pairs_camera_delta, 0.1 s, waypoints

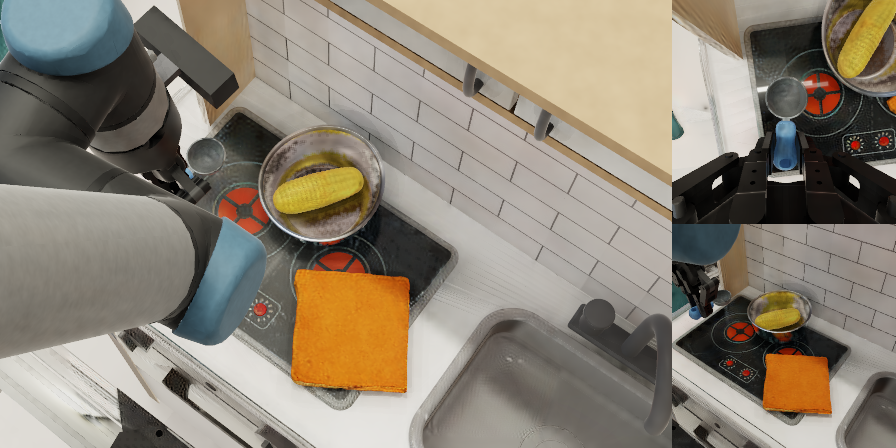R -151 -38 921, 8 32 94, 72 63 -28, 20. Camera 957, 0 -40 -92

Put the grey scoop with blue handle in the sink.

position x=+1 y=-2 z=-2 rotation rx=+0.3 ry=+0.2 rz=-0.3 grip=-19
